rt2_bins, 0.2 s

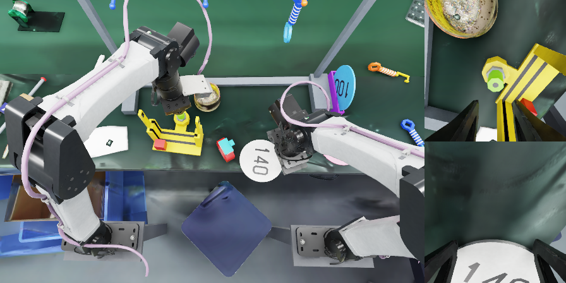R 241 -188 15, 4 0 -100, -94 -34 -4, 75. L 348 115 108, 2 -1 -100, -93 -37 -1, 34. Camera 55 3 715, 30 2 -95, 2 -100 -2

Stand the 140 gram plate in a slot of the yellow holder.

0 128 128 128 128 127 128 40 128 128 128 128 128 128 155
